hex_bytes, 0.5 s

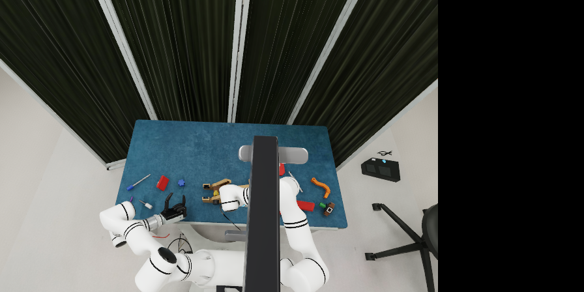R 94 1114 344, -61 68 39, 79 56 27, 57, tips -9 64 134, -8 140 141, -15 90 84, -33 89 79, -52 94 76. L -194 1138 338, 20 -22 96, 79 62 -2, 55, tips -7 56 137, -6 131 145, 5 84 86, 23 85 82, 42 91 79. Camera 1268, 1 88 48, 100 -1 0

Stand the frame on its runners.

6706EA8C96CA97AAEE62C800800800800800800800800800800800800800800800800800800800800800623800800800800800800800800800800800800800800800
